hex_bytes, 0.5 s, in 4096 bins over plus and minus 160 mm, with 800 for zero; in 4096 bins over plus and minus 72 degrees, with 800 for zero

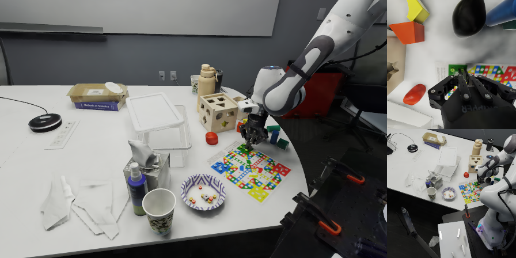R 265 573 725, -7 99 -8, 72 0 -69, 11. Camera 590, 2 56 83, 100 -4 0

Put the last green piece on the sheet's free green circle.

7FD8067FA800800800FFF
